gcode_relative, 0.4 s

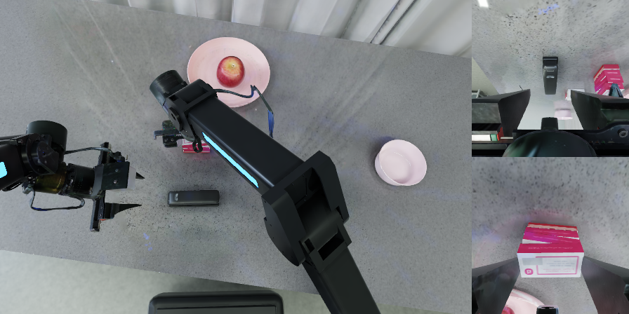R 427 64 61, 21 2 -98, -12 99 0, 65. L 285 178 102, 2 -70 -72, 100 3 0, 56. Camera 150 7 715, 33 -6 -94, 0 -100 6

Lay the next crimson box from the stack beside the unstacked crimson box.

T1 G91 G1 X-0.4 Y-0.2 Z10.8 A-0.1 B0.1 C-0.1 S62.4
T2 G91 G1 X0.0 Y0.0 Z0.0 A0.0 B0.0 C0.0 S56.3
